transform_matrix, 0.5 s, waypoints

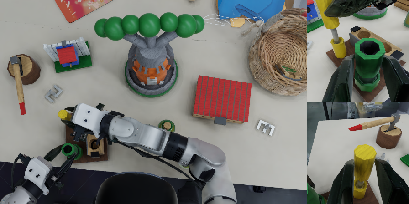R 244 208 110, 21 94 -28, 98 -21 0, 23. L 162 202 79, 81 -50 -31, -53 -85 0, 30. Camera 96 -14 917, 24 2 -97, 7 -100 0
right matrix: 0.059 0.977 0.207 0.244 0.278 -0.215 0.936 0.208 0.959 0.003 -0.284 0.110; gripper: 0.023
left matrix: 0.265 -0.530 0.805 0.162 -0.168 -0.848 -0.502 0.202 0.949 -0.002 -0.314 0.079; gripper: 0.030

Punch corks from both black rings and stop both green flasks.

right matrix: 0.060 0.977 0.206 0.243 0.288 -0.214 0.933 0.208 0.956 0.003 -0.294 0.109; gripper: 0.042
left matrix: 0.264 -0.532 0.805 0.162 -0.169 -0.847 -0.504 0.201 0.950 -0.003 -0.313 0.080; gripper: 0.050
